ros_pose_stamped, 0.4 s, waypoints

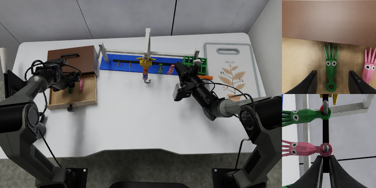R 418 -120 157, 83 55 -7, 14 -8 99, 8. L 395 361 46, 27 5 -96, 22 -98 1, 40. Camera 3 -5 844, 40 4 -92, 0 -100 -4
right_pose: {position: {x: 0.4178, y: -0.1197, z: 0.1567}, orientation: {x: 0.391, y: 0.618, z: 0.623, w: 0.276}}
right_gripper: {position: 0.0076}
left_pose: {position: {x: 0.3954, y: 0.3613, z: 0.0465}, orientation: {x: -0.984, y: -0.111, z: -0.140, w: 0.010}}
left_gripper: {position: 0.0403}

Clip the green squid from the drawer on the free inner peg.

right_pose: {position: {x: 0.4178, y: -0.1197, z: 0.1565}, orientation: {x: 0.391, y: 0.618, z: 0.623, w: 0.276}}
right_gripper: {position: 0.0000}
left_pose: {position: {x: 0.3988, y: 0.3633, z: 0.0229}, orientation: {x: -0.984, y: -0.112, z: -0.139, w: 0.012}}
left_gripper: {position: 0.0405}
